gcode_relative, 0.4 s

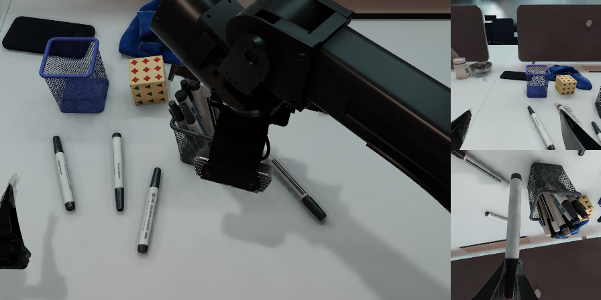R 351 -34 210, 54 -6 -84, 25 96 9, 12. L 247 291 159, 100 -3 -1, -3 -100 1, 88. Camera -24 -16 687, 53 3 -85, 1 -100 -2

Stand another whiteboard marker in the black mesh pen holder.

T1 G91 G1 X-17.6 Y27.7 Z16.0 A-8.6 B-5.6 C9.2 S0.0
